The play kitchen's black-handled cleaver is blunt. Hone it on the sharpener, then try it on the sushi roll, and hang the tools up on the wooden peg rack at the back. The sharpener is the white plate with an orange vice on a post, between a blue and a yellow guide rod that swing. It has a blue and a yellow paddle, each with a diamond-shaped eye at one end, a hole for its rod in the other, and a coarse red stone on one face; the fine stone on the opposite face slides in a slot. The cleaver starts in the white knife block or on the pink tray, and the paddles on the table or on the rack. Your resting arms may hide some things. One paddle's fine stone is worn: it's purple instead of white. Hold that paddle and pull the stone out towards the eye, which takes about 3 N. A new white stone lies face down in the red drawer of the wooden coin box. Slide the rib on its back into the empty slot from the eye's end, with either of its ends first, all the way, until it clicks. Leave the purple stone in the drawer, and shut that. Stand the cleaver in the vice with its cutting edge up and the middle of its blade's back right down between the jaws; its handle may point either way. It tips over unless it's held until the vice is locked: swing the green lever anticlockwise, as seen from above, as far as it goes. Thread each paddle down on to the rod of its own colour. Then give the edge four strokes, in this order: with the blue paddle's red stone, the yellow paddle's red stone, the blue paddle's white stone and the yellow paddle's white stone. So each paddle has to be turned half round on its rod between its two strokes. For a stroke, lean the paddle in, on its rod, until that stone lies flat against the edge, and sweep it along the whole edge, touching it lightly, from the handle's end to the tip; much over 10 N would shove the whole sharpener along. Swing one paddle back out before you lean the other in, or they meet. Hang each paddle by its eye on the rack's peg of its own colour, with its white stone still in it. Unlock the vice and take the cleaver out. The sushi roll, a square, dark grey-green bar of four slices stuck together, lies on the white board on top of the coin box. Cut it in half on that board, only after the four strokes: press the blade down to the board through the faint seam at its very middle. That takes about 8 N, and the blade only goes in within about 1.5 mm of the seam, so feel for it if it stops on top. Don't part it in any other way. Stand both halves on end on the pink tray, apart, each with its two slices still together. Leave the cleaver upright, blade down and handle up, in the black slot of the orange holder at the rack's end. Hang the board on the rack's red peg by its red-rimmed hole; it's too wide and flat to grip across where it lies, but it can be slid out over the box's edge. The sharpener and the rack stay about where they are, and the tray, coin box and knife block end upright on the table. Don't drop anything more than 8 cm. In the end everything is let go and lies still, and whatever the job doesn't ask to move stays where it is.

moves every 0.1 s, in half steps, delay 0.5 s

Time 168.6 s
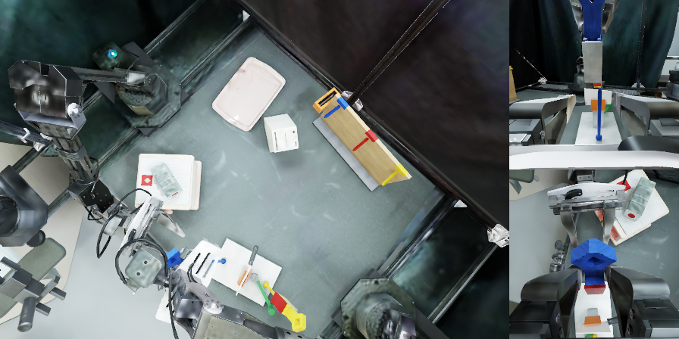C582 R461656227459587527446500416022 L453676228588488454547500589045

R492500491 L494498497
R492498494
R492496494
R493498496
R493496496
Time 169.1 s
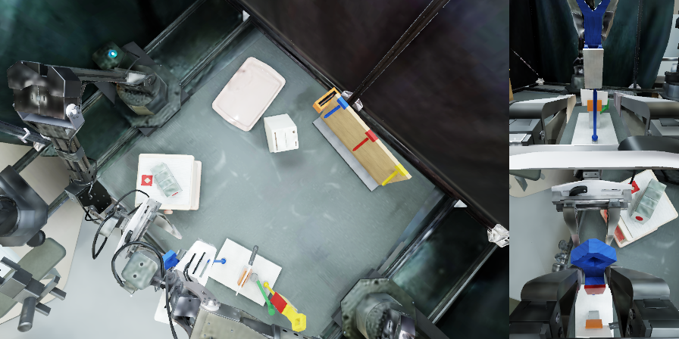C582 R459657226457587524450499414022 L451676227587487452548500588045

R496496498
R497498497
hold
hold
hold
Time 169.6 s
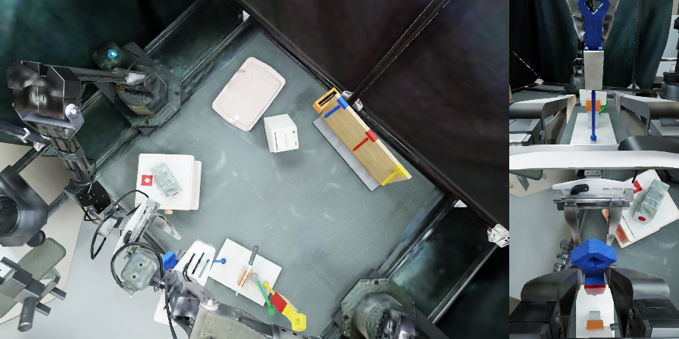C582 R458658226457587523450499413022 L450676227587487452548500588045

hold
R501504499
R501508499
R504510499
R509514497
R510516496
R511514495
R511512495
R513512496
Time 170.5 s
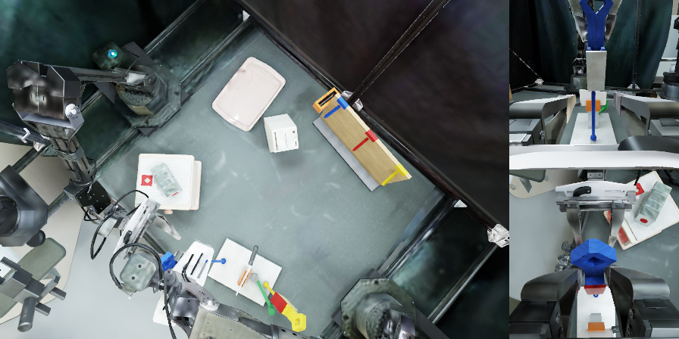C582 R457658225456587523451498413022 L450676227587487452548500588045

R514516498
R513514499
R513508499501502501490
R514506498501502504490
R514502498
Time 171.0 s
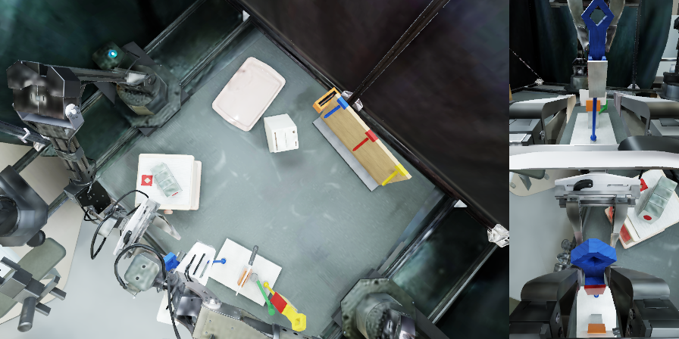C582 R458661224455586523452498412022 L450676227587487452548500588045

R514500498503502506490
R517502498
R516500496
R516500496
R517500495501502504490
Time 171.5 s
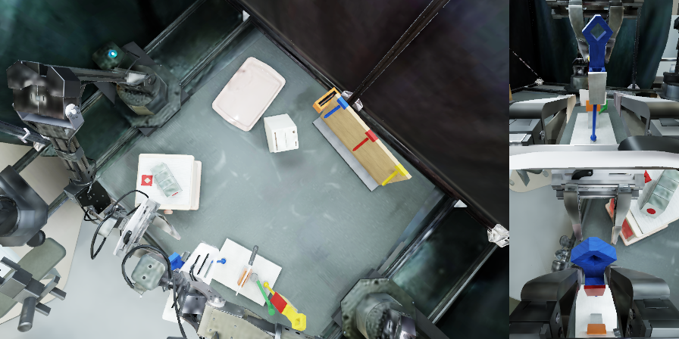C582 R459665224455587523452498412022 L450676227587487452548500588045

R514498495
R514500495
R514504495501500504490
R513502496
R511502497
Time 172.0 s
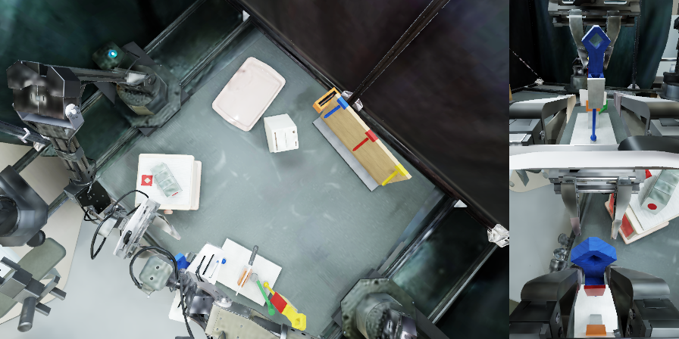C582 R461668223454586524452498412022 L450676227587487452548500588045

R511504497
R511504497
R511504497
R511506497
R511502497
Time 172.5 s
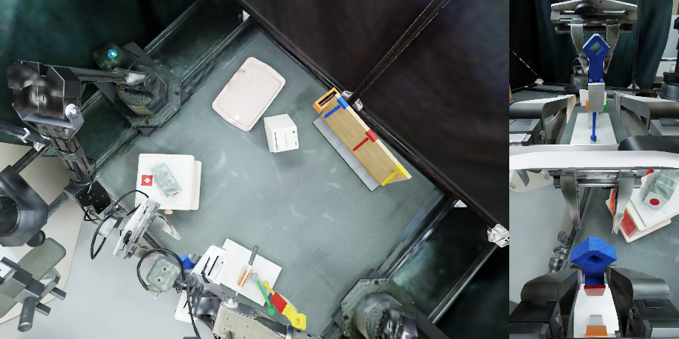C582 R462670222453585524452498412022 L450676227587487452548500588045

R511504497
R511504497
R509502497
R509498497
R509496497
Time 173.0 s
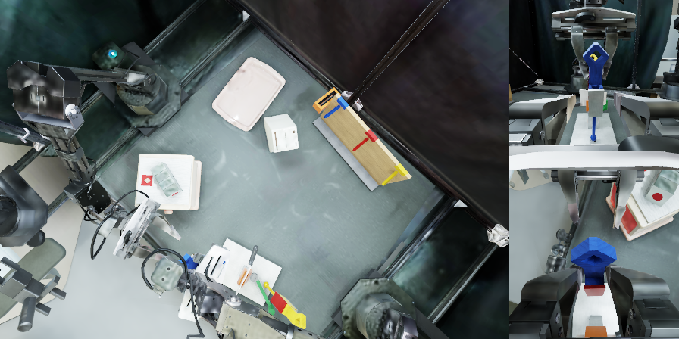C582 R463673222452585524452498412022 L450676227587487452548500588045

R507496499
R509496497
R509496497
R507494499
R504496499
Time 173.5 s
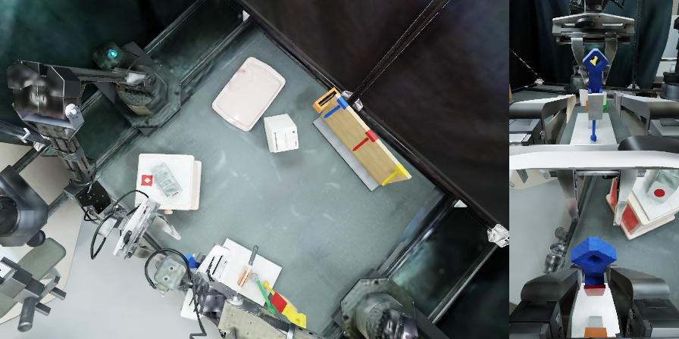C582 R463675222452584524452498412022 L450676227587487452548500588045

R504496499
hold
hold
hold
hold
R496500504499502496490
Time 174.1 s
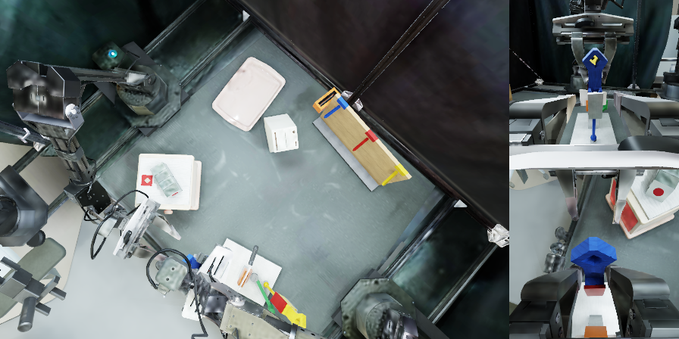C582 R464675222452584524452498412022 L450676227587487452548500588045

R491502505496502493490
R491504505497500494529
R491508505499500496529
R491512505500500497524
R494514506500500497506
R493514504
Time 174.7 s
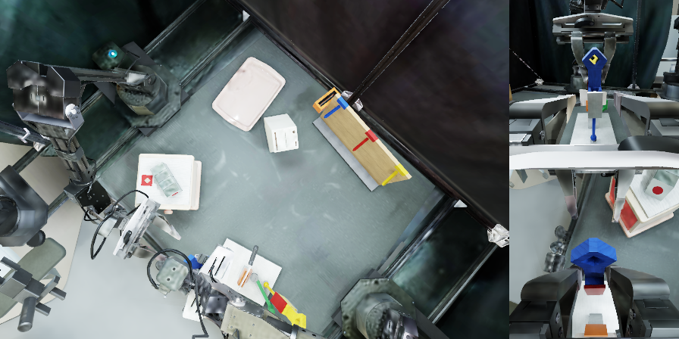C582 R465674222453585524451498413022 L450676227587487452548500588045

R493514504
R496512504
R510480496
R524450488
R536420483
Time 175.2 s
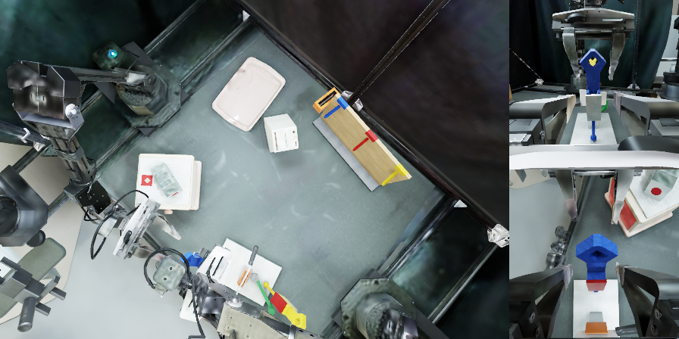C582 R464673222454586524451498413049 L450676227587487452548500588045

R539396477
R545380471
R550372469501498504500
R560398465504498510500
R568432461507498513500
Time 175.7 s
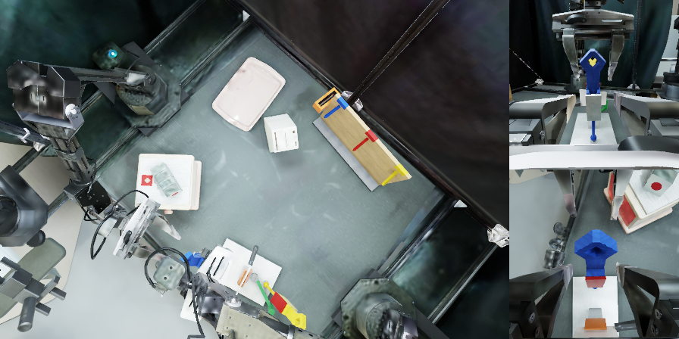C582 R467670221456587524450499413049 L450676227587487452548500588045

R573458458508498514500
R552480470505500509500
R554494473505500511500
R563510468508500514500
R573512461509500519500
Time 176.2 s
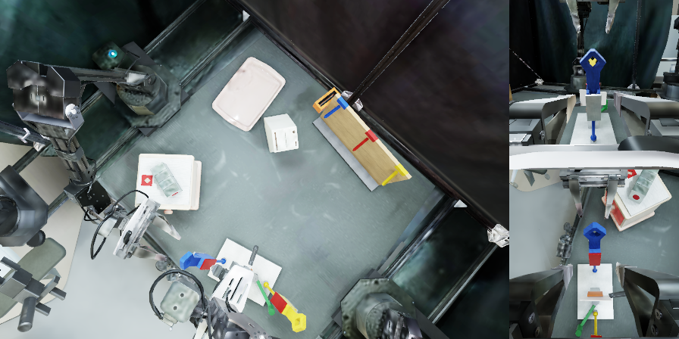C582 R476650216453585525451498413049 L450676227587487452548500588045

R553512469507498513500
R555518470508500512500
R562526469510500513500
R569528459509498516500
R550524472507498510500
